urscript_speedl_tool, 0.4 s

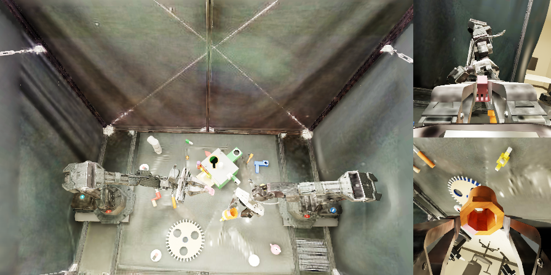R 126 1063 162, -58 78 -25, 76 41 -50, 49. L 1 974 246, 97 -18 -15, -18 -20 -96, 11. Camera 1250, 1 90 44, 100 -1 0

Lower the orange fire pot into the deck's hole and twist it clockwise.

speedl(in_tool([0.006, -0.139, -0.080, 0.70, -0.27, 0.81]), a=5) # right
rq_move(225) # right
speedl(in_tool([0.000, 0.000, 0.000, 0.00, 0.00, 0.00]), a=5) # left
rq_move(255) # left
